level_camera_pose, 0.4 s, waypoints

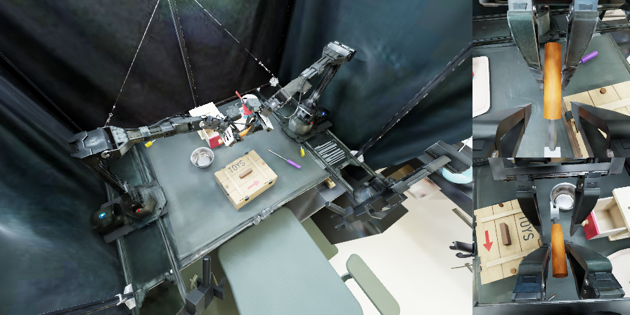R 44 618 517, -67 70 -25, -34 1 94, 18. L 15 633 508, 71 66 26, 35 0 -94, 45. Camera 837, 0 85 52, 100 0 0
R511655379433570475466501594018 L504658377571566526535500406045

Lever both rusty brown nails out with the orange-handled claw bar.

R511655379433570475466501594000 L498653375570566526535500406046
